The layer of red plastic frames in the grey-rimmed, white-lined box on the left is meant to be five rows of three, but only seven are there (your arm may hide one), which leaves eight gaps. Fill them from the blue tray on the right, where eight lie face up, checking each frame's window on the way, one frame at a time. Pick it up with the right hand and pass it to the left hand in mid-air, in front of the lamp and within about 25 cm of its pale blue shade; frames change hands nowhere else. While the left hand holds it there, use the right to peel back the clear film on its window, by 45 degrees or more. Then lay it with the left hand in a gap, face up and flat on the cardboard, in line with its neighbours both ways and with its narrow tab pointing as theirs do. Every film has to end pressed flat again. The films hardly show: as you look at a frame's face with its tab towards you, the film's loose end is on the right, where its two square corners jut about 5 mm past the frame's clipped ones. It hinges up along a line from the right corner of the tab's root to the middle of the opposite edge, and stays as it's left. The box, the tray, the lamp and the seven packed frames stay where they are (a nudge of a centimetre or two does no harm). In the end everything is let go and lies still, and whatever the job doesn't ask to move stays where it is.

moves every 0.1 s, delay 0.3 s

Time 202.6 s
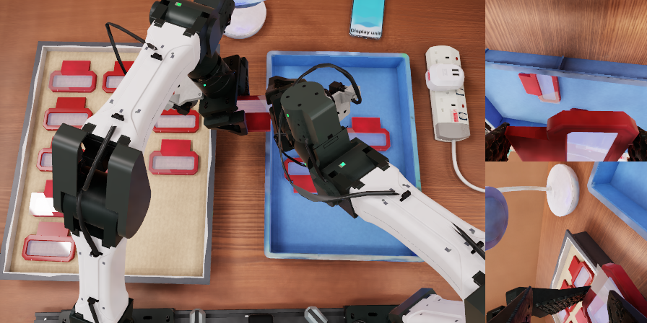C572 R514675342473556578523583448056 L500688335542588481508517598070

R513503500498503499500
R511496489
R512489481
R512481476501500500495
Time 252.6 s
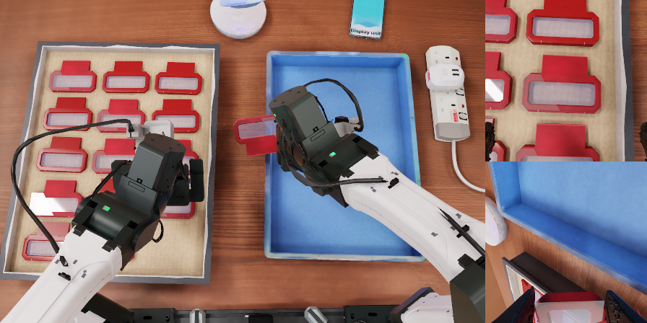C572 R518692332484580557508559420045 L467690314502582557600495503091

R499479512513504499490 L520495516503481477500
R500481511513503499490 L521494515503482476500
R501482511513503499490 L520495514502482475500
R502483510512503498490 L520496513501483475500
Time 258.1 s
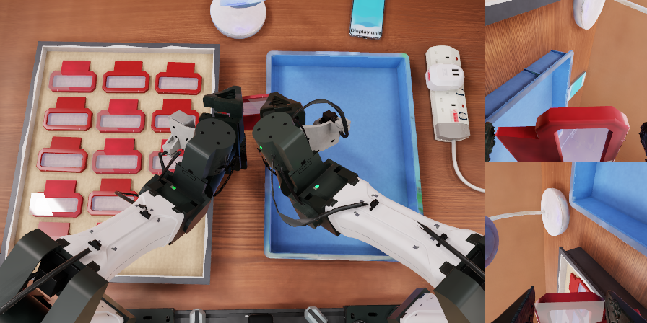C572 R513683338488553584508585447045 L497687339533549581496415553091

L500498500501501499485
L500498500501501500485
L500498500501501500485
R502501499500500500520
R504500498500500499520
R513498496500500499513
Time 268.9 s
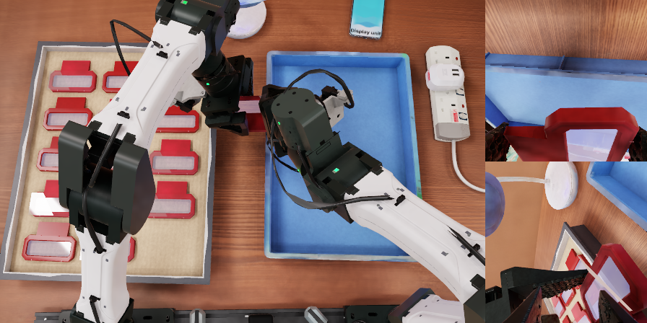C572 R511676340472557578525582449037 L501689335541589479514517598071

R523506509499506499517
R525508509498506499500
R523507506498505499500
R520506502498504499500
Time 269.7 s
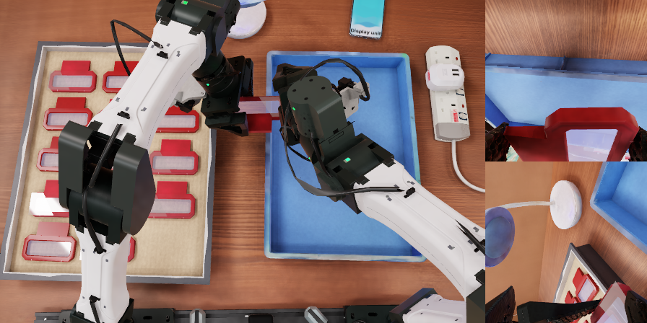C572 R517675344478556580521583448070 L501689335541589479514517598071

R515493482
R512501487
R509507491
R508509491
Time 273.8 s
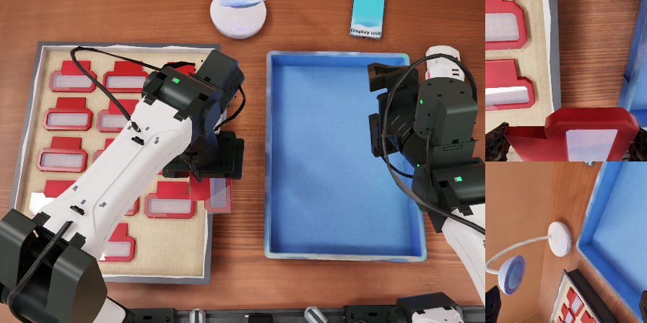C572 R551666337480558579521582446090 L485686306506599490599493490071

R500497501 L481508480502530509490
R500498501 L481509480501530510490
L481510481500530510490
L481511483500529510490
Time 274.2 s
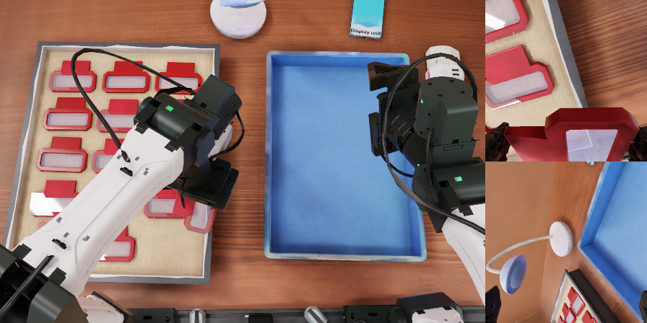C572 R551665337480557579521582446090 L481686298500600494593498462071

L482513484500529510490
L483514484499529511490
L484516485499530511490
L484517487498529511490
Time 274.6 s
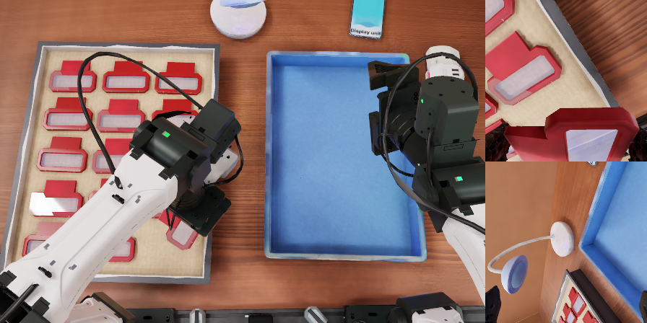C572 R551665337480557580520582447090 L477687292494600497578503437071

L485517489498529511490
L487517491498529511490
L488517493498529511490
L488516494497529511490
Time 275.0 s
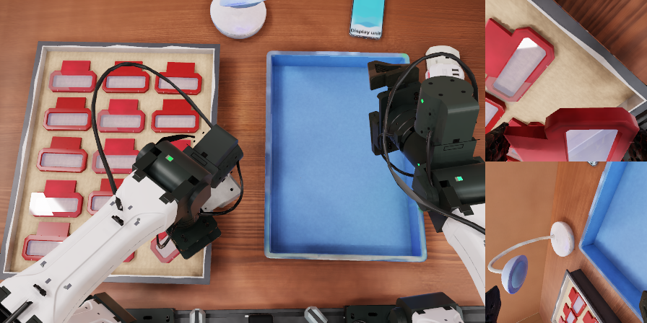C572 R551665337480557580520582447090 L473691285486599498557506418071

L488515495497529511490
L489514495496529511490
L490512496496528511490
L491511498495528511490
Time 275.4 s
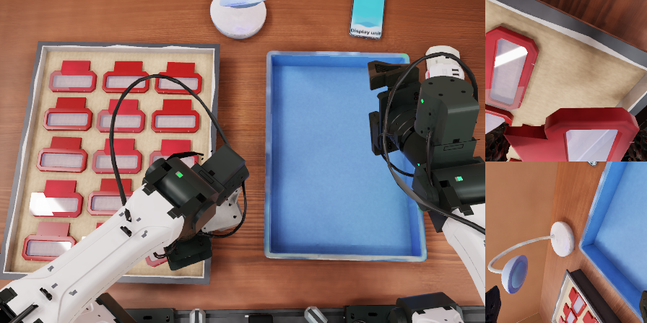C572 R551665337480557580520582447090 L471694282479598500531507405071

L492513500496522510490
L492516500497516509490
L492517499497511508490
L492517499497508508490
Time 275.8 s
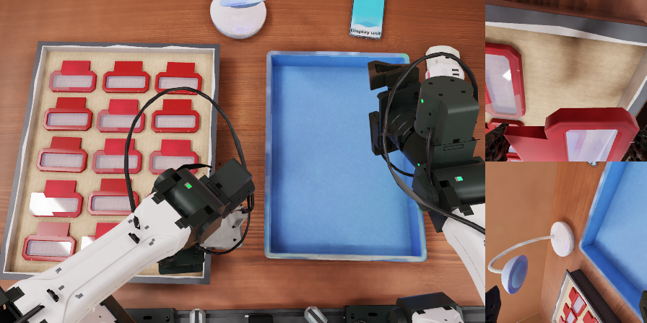C572 R551665337480557580520582447090 L469696281475597503504505400071

L492517499498505508490
L492518499498503507490
L492516498498502507490
L492513498498502507490
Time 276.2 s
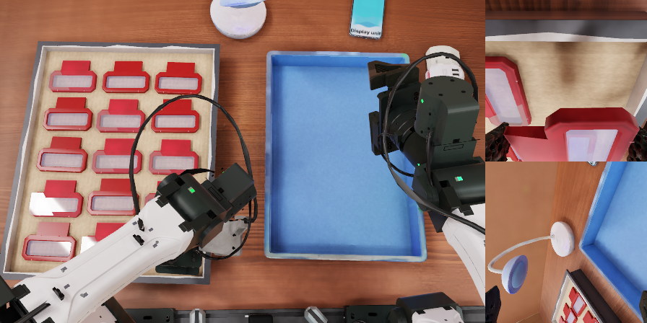C572 R551665337480557580520582447090 L469699281474596505493504400071

L493510498498502507490
L493510499498501506490
L493509499498501506490
L493509499498501506490
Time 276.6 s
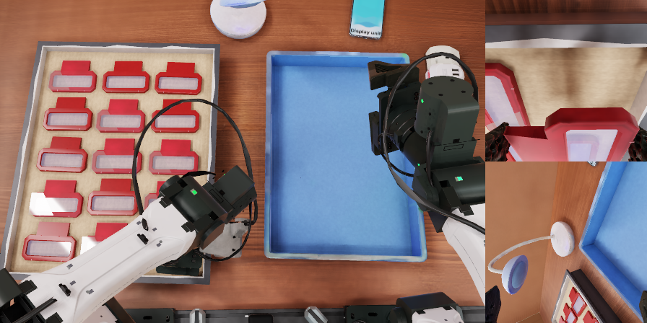C572 R551665337480557580520582447090 L469701281473596506492504400071

L494507499499501505490
L496504500500501503490
L498502500
hold
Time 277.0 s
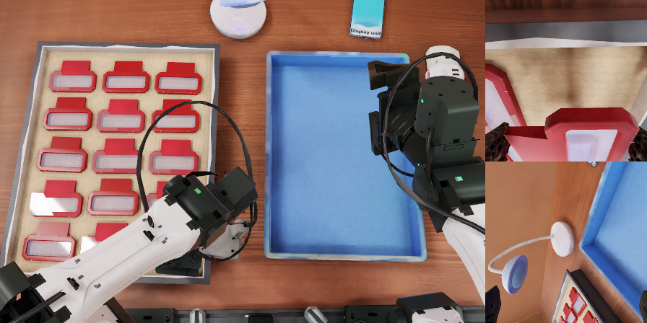C572 R551665337480557580520582447090 L468702280470595504491502400071

hold
hold
hold
L500503499
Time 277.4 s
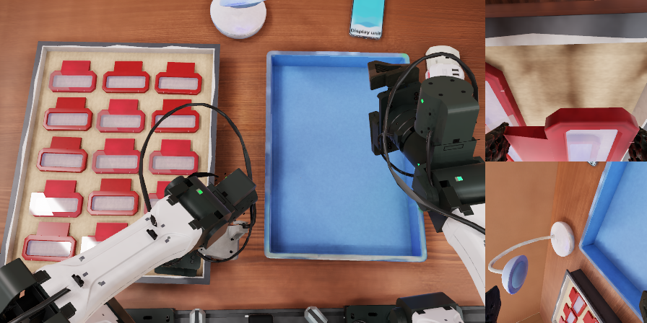C572 R551665337480557580520582447090 L467703280468595505491502400071

L500506499499500501490
L500509498
L500510498
L500509498
L499508498
L499506499
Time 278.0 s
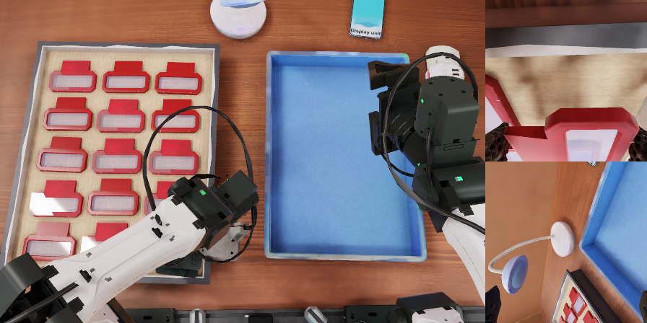C572 R551665337480557580520582447090 L467705280467594504490501400071

L500506499
L500507500
L500505499
L499503499
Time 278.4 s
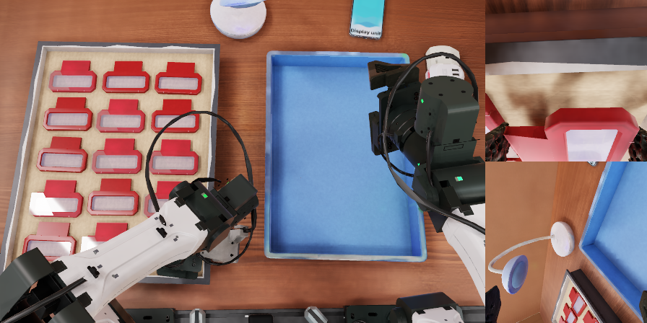C572 R551665337480557580520582447090 L467708280467594504490501401071

hold
hold
hold
hold
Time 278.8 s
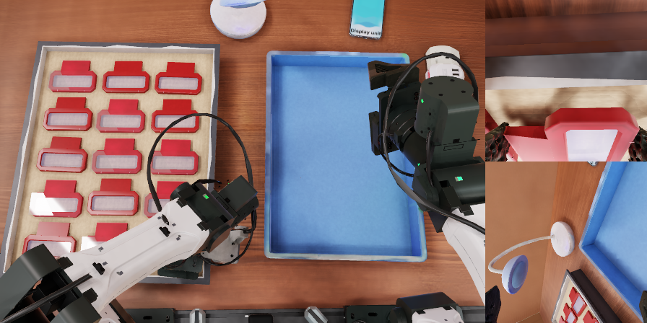C572 R551665337480557580520582447090 L467710280467594504490501401071

L500500500500499500514
L500500500500499500508
hold
hold
hold
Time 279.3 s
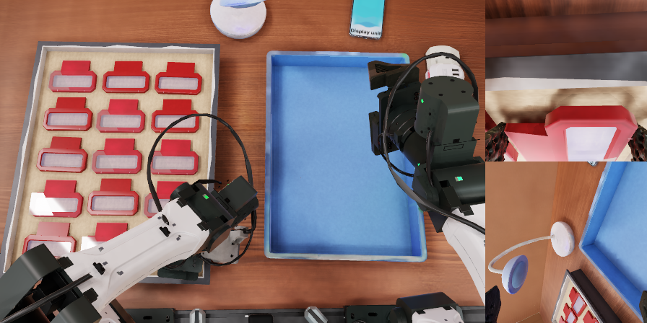C572 R551665337480557580520582447090 L467710280467594504490501401077

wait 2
L504492504503499497500
L508484507506499494500
L510478509506500493500
L510472509506500493500
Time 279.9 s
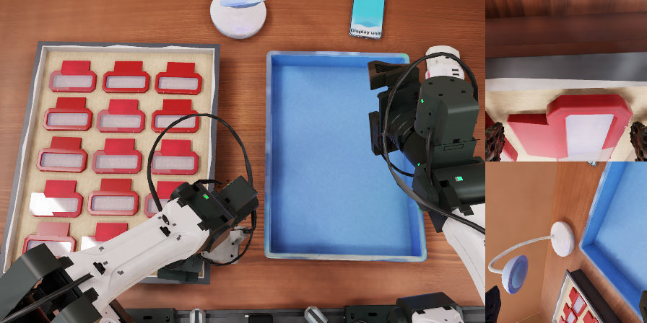C572 R551665337480557580520582447090 L467710280467594504490501401079

L509463510505500494500
L508456510504500495500
L509455513505500495506
L509459514505501495506
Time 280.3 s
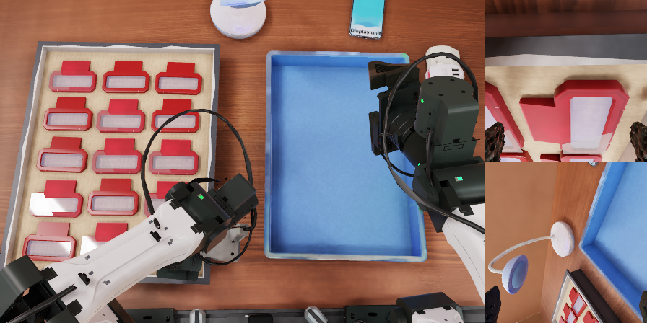C572 R551665337480557580520582447090 L467705280469595506490503401079

L506469513504500495510
L504476511504501496508
L503483508503501496500
L503487506503502497500
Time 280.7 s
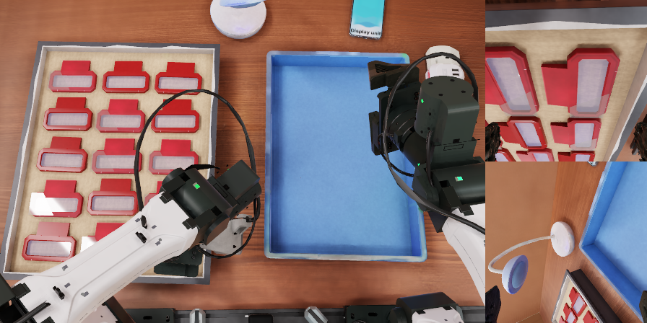C572 R551665337480557580520582447090 L469694282470595507491505400086

L502489506503502497500
L503489505503502497500
L502489505503502497500
L503489505503502497500
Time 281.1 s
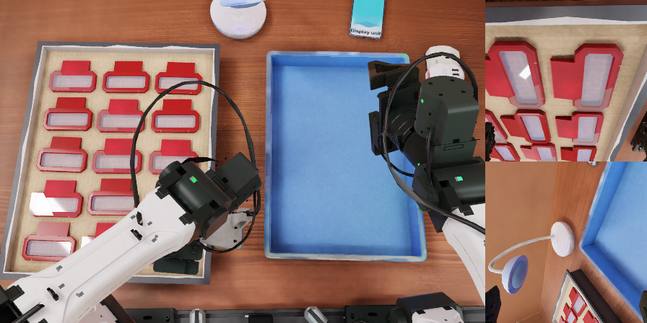C572 R551665337480557580520582447090 L469692283471595507492505400091

L502491505502501497500
L501495503
L500498501
hold
hold
